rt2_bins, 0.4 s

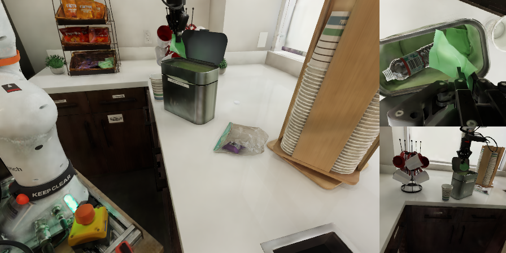R 563 7 301, -3 -5 -100, 35 93 -5, 10. Camera -64 -502 406, 69 49 -54, 58 -81 2

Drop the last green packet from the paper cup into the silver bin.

0 126 120 126 131 128 135 255
